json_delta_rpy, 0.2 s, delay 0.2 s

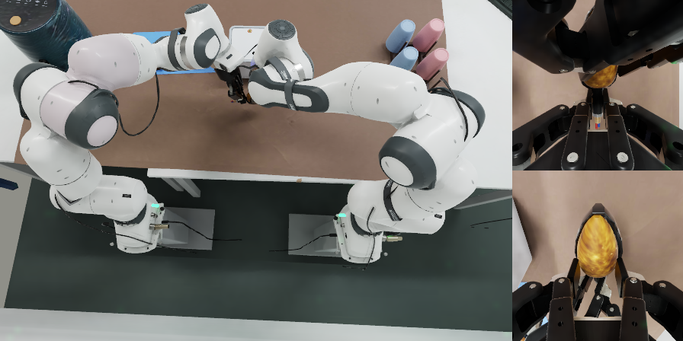R 390 1 107, -2 21 -98, -100 -7 1, 40. L 387 38 75, -35 -36 -87, -93 3 36, 15. Camera -142 -28 1145, 24 1 -97, 4 -100 0

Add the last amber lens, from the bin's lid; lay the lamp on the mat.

{"right": {"position": {"x": -0.1, "y": 0.0, "z": 0.7}, "rotation": {"roll": 0.1, "pitch": -0.2, "yaw": 0.0}, "grip": 0.62}, "left": {"grip": 0.00}}
